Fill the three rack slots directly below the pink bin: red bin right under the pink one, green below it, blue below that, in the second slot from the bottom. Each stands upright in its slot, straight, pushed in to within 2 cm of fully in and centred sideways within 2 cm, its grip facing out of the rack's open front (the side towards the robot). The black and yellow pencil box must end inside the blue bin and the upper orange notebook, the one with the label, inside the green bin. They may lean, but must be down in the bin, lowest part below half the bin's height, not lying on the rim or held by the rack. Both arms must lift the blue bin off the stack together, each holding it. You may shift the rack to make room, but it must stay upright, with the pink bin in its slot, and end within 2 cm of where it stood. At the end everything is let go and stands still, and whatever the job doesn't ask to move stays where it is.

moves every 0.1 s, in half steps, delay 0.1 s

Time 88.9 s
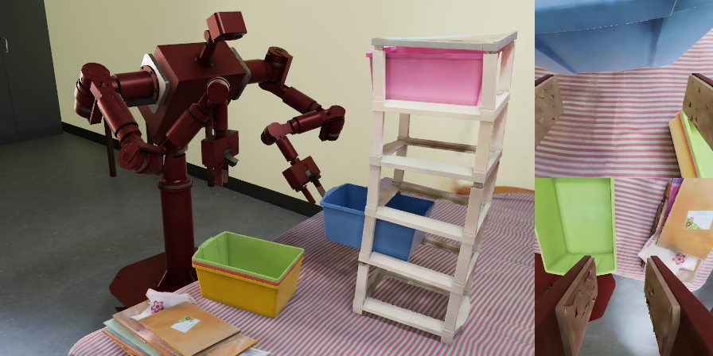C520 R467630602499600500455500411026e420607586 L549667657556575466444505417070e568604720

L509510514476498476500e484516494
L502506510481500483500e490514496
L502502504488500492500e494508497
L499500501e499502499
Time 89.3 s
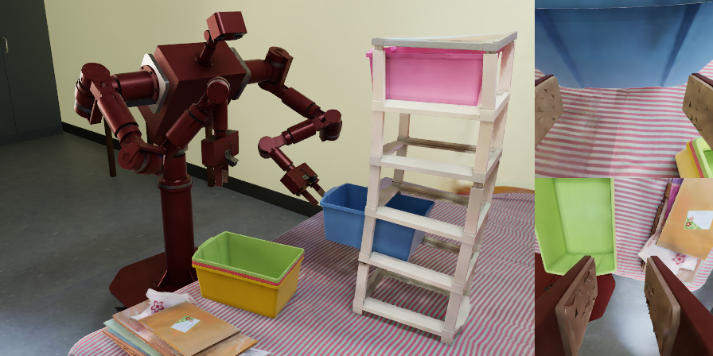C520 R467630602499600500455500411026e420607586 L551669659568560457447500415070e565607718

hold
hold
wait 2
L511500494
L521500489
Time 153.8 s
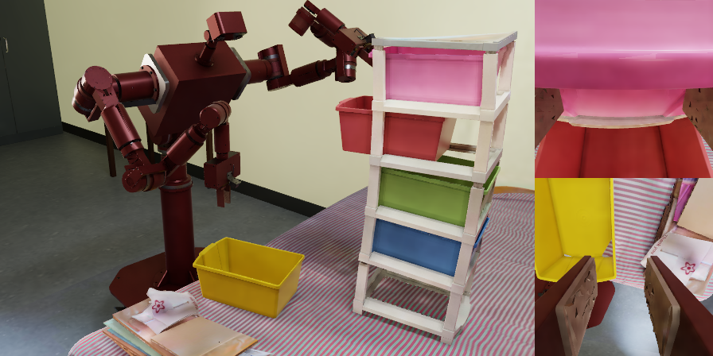C520 R468647602500600500456500410026e418623602 L590544633570555454445500417070e574542716

L523500483
L522498485
L521498486
L500500500
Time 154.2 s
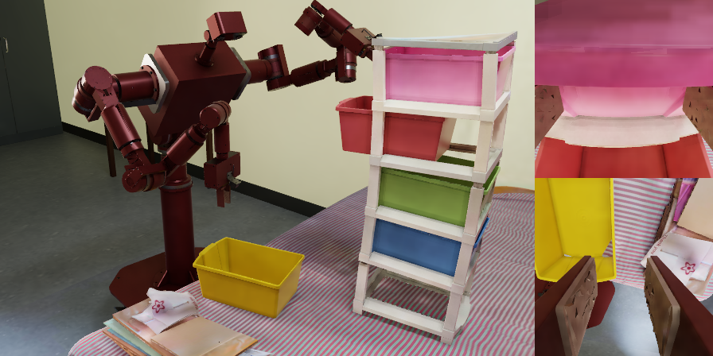C520 R468647602500600500456500410026e418623602 L595544630570555454445500416070e574542716

L482502514
L478500515
L478500515
L477500514
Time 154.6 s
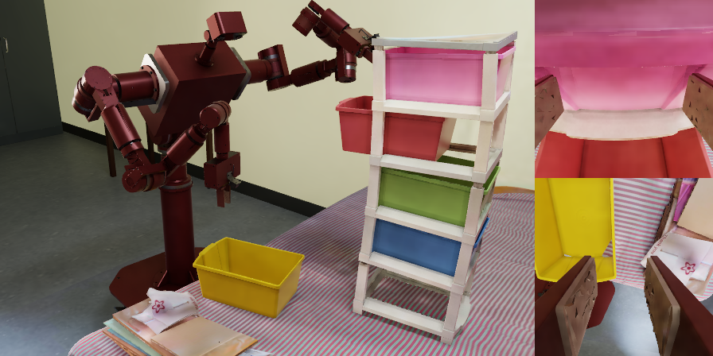C520 R468647602500600500456500410026e418623602 L592544632570555454445500417070e574542716

L477500514
L477500514
L478500515
L479500514
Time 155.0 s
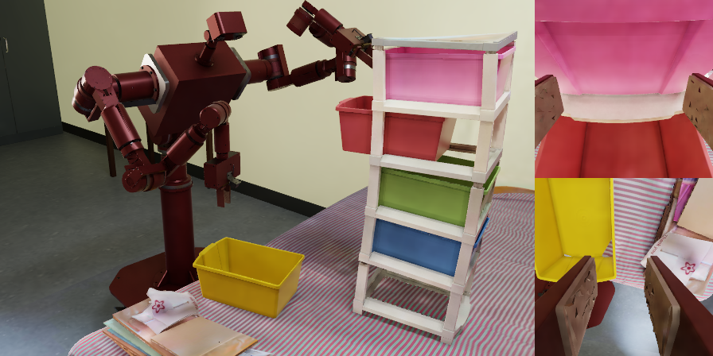C520 R468647602500600500456500410026e418623602 L588544635570555454445500416070e574542716

L482500511
L485500508
L490500505
L478476515
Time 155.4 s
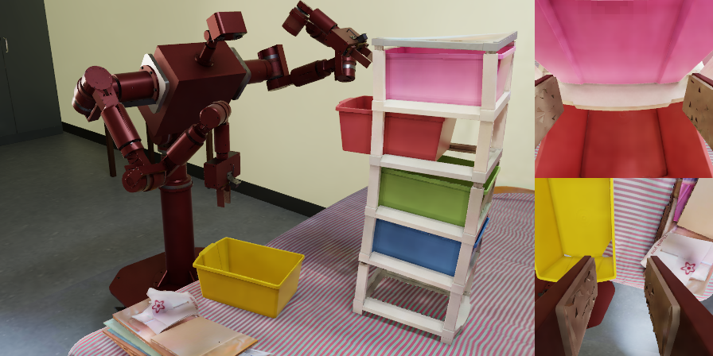C520 R468647602500600500456500410026e418623602 L584544638570555454445500416070e573541716

L460452526
L473466516
L492490503
hold
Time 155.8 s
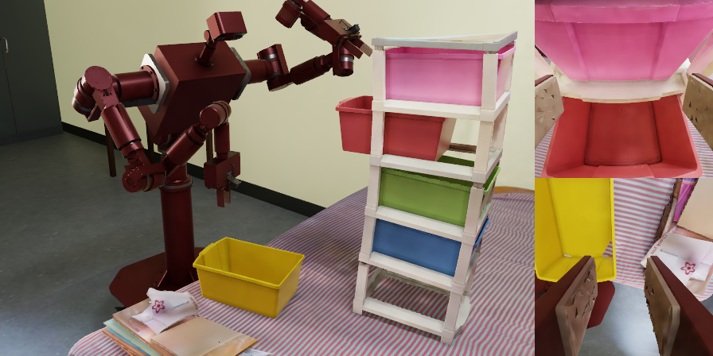C520 R468647602500600500456500410026e418623602 L579538641570554454445500417070e571537715

hold
L491518498501498499500e497512489
L468566493505498494500e491548465
L437616489505500491500e483590441
L413638498501502493500e471618434
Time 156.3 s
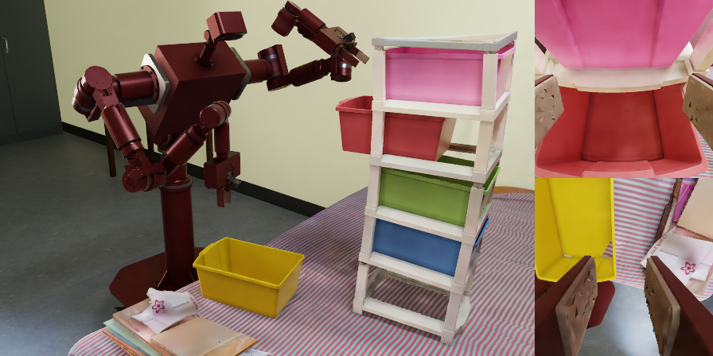C520 R468647602500600500456500410026e418623602 L574547640572553456446503416070e570544711

L401634508496506496500e461628438
L413604516493506502500e459610455
L441566514495504503500e470572473
L476526506e487528491
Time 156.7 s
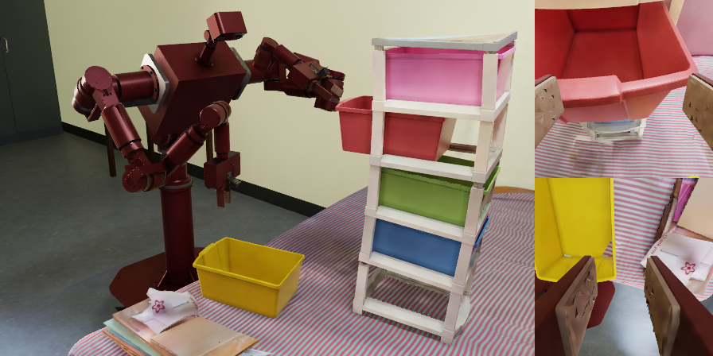C520 R468647602500600500456500410026e418623602 L556571642572550452444501417070e563566700

L496504502
hold
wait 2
L515530519500498503500e514528515
L541586556505494507500e536578543
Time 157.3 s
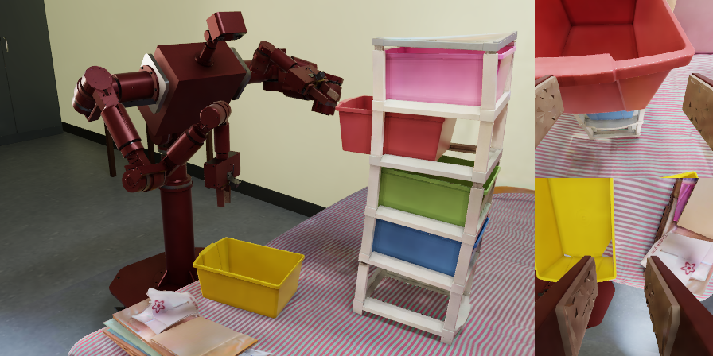C520 R468647602500600500456500410026e418623602 L555574643571550451443500418070e562571700

L543598566506492508500e537586552
L520550534503496505500e517542526
L506512508
hold
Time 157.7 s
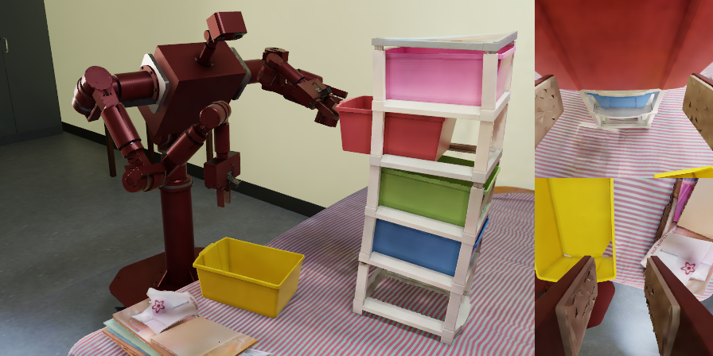C520 R468647602500600500456500410026e418623602 L561588652571555455447500415070e568582706

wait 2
L510498492
L521498486
L523498486
L523498486
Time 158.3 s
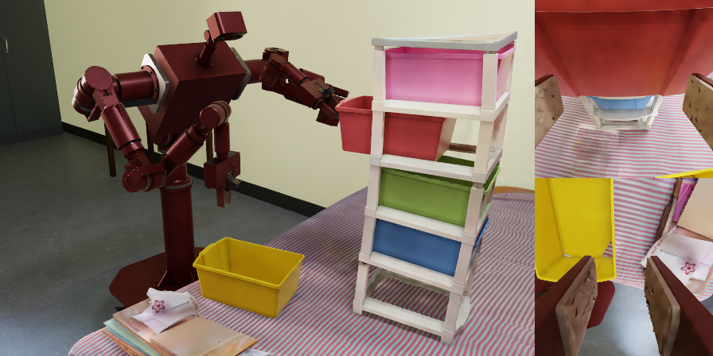C520 R468647602500600500456500410026e418623602 L563588651571555455446500416070e569582708

L523496483
L523498483499498499500
L519498488
L521498489
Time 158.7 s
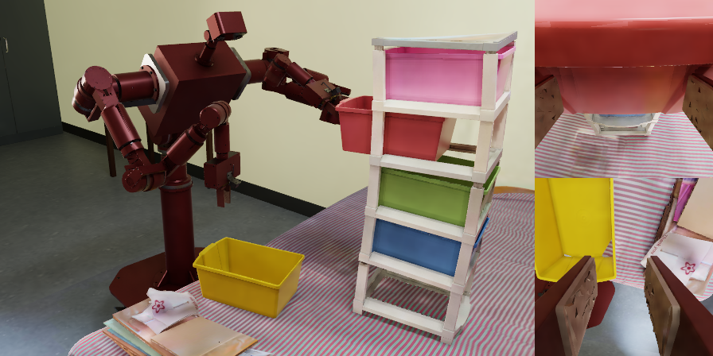C520 R468647602500600500456500410026e418623602 L568587647571554455447500415070e571581710

L523498486500500503500
L525498485
L523498486501502501500
L525496487e505508507
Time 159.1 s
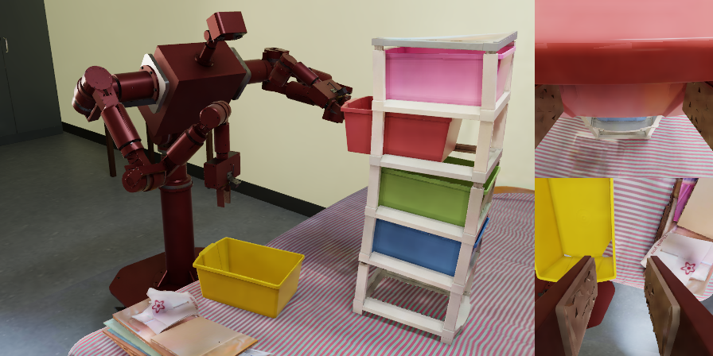C520 R468647602500600500456500410026e418623602 L573587644571555455447499415070e573580712

L523498486e502510504
L522500485
L522500485
L525500485
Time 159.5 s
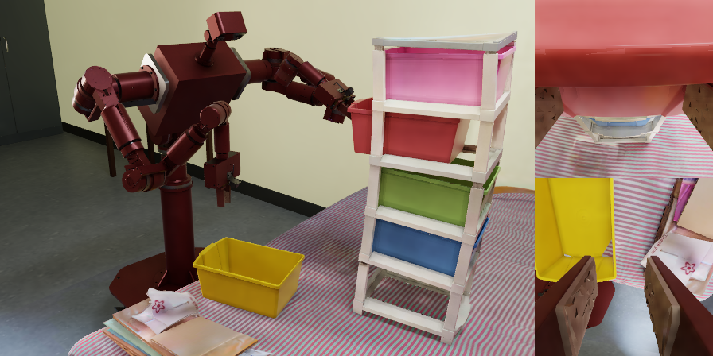C520 R468647602500600500456500410026e418623602 L577586641570555455446499416070e574581714

L525498485
L523498486
L514500491
L515500492
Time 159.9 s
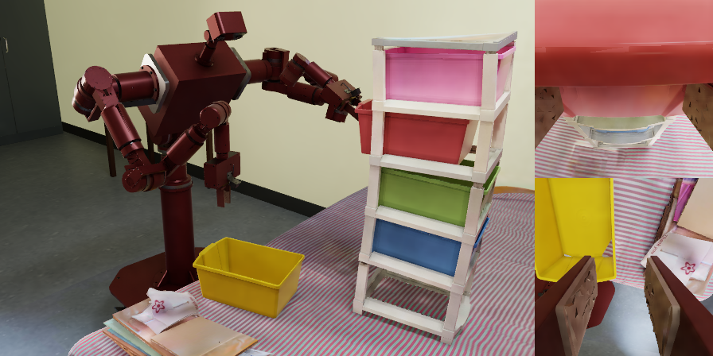C520 R468647602500600500456500410026e418623602 L582586638570555455446499416070e576580715

L521498486
L525498485
L523500486
L523500486
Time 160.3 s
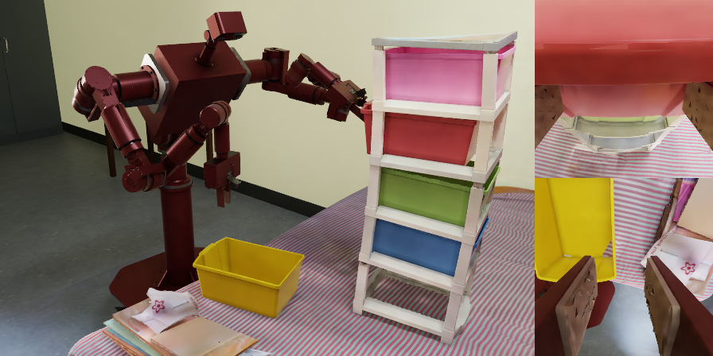C520 R468647602500600500456500410026e418623602 L586586635570556455446499416070e576579716

L525498485
L514498491
L514500491
L521500486
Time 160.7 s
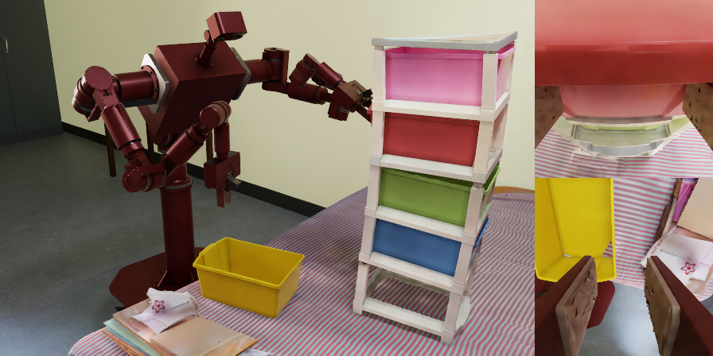C520 R468647602500600500456500410026e418623602 L591586633570555455446499416070e577579717

L525498485
L522498485
L522500485
L523500486
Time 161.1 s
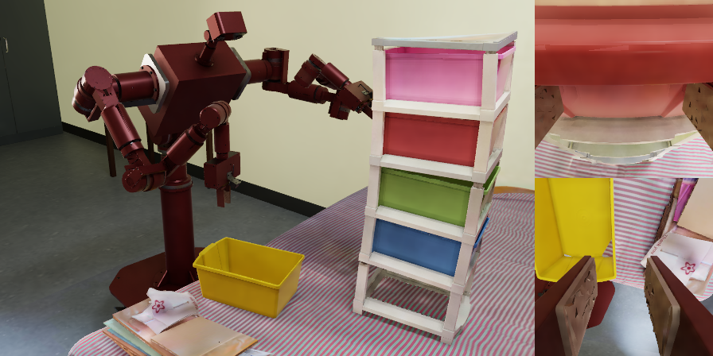C520 R468647602500600500456500410026e418623602 L595586629570555455446499416070e577578717

L514500491
L495500503
L484500512
L482500511
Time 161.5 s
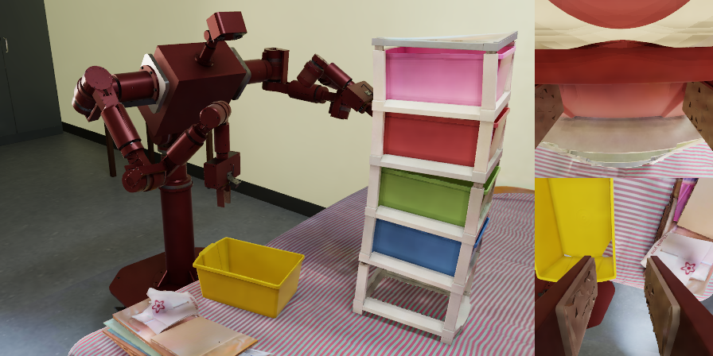C520 R468647602500600500456500410026e418623602 L596586629570555455446500416070e577577717

L484500509
L486500509
L474476517499500501467
L460452526499500501467
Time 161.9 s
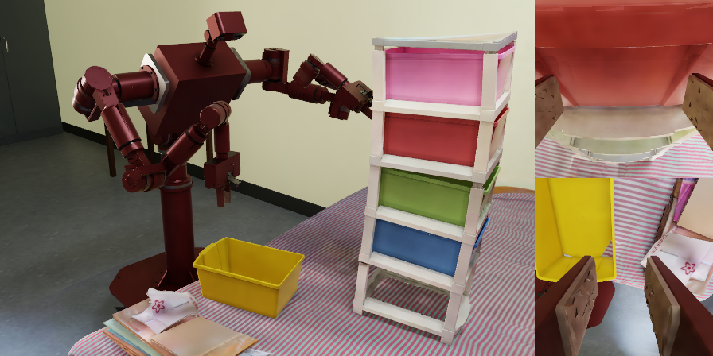C520 R468647602500600500456500410026e418623602 L593585631570555455446500416059e577578717

L475468515500500500489
L495492503
hold
hold
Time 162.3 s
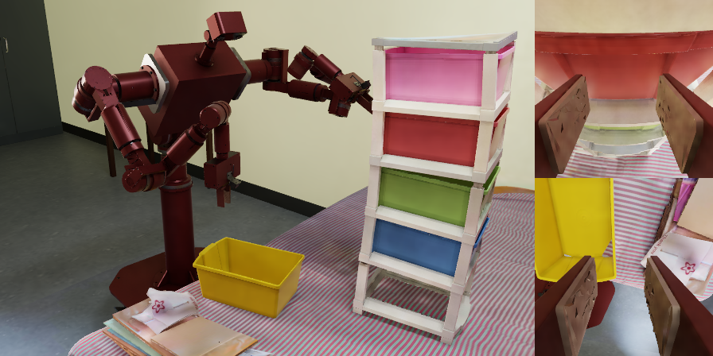C520 R468647602500600500456500410026e418623602 L589580634570555455446499416038e575576714

hold
L481534488511506497500e488516486
L429618463535520485500e455558460
L361700445555538474500e416604438
L315726455561552471500e389626441
L309694476553552477500e387614458
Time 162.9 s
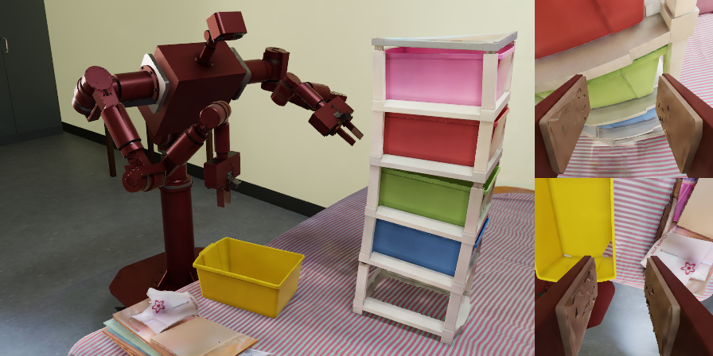C520 R468647602500600500456500410026e418623602 L569609626569559458433531432038e565588707

L359624492532536486500e417574476
L440548498511514494500e464528492
L487508499
hold
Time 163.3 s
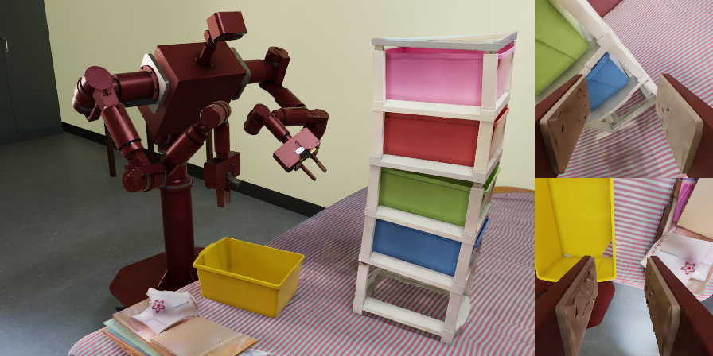C520 R468647602500600500456500410026e418623602 L545631624565561455425549456038e551603702

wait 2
L513514498501500496500e503506505
L545550495505500486500e505522518
L583594494513502471500e508544536
L612632504522508458500e508560551
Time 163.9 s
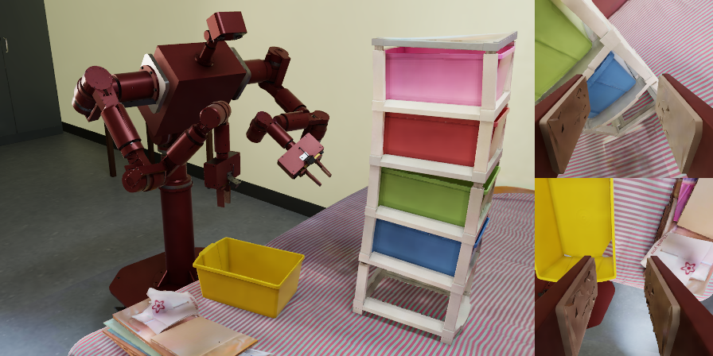C520 R468647602500600500456500410026e418623602 L552638623570556457429556458038e551606705

L623658522530516449500e508568563
L615668539538526443500e504570571
L599668557546534442500e500568575
L572654567547536451500e498558571
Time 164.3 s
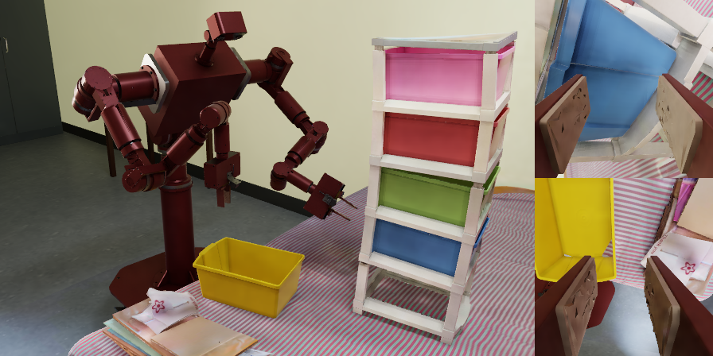C520 R468647602500600500456500410026e418623602 L579675630582534455458590490038e552620718

L546626563542532462500e497542557
L524578543527522479500e498524536
L507528517510508492500e499510516
L501504501
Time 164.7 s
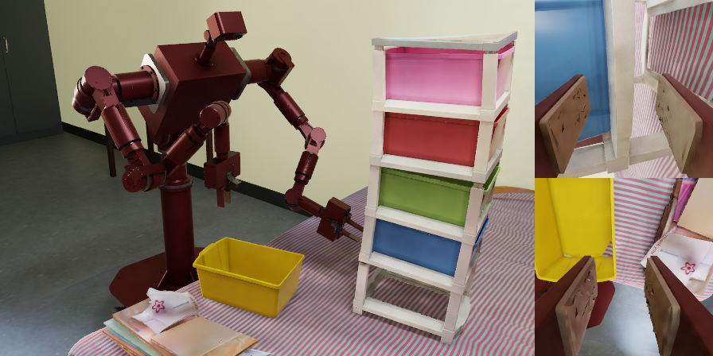C520 R468647602500600500456500410026e418623602 L586693639580529448475596515037e552627727

hold
hold
hold
L508504494
L519508488
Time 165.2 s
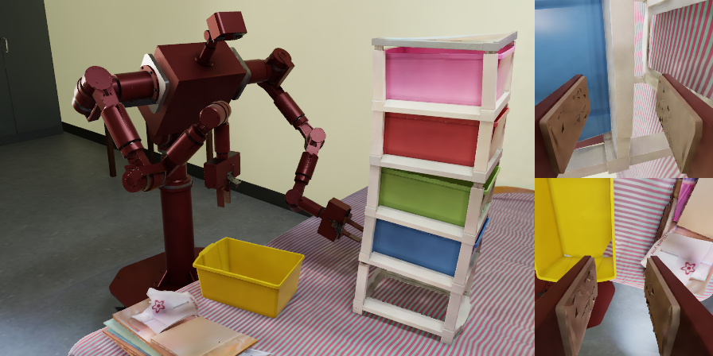C520 R468647602500600500456500410026e418623602 L586693639581529448476596515038e551628727

L522508485
L522506485
L518506486
L519506488
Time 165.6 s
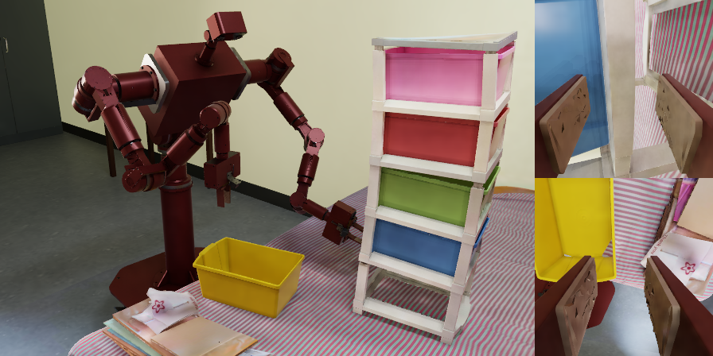C520 R468647602500600500456500410026e418623602 L590695636581529448476596515037e550627725

L521508486
L522508485
L520506483
L518506486
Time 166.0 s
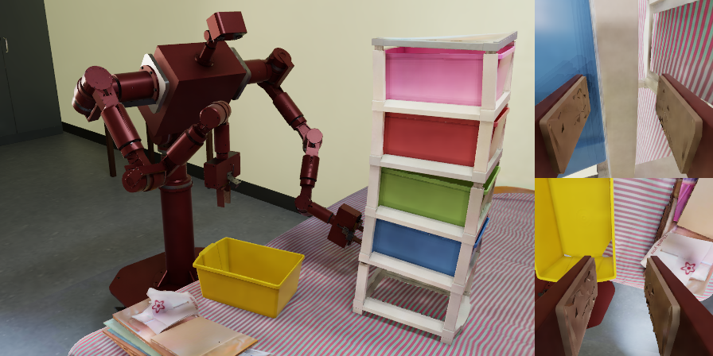C520 R468647602500600500456500410026e418623602 L595697633581529448476596515037e548627723

L510500492
L501494499
L500494500500500500462
L500496500500500500463
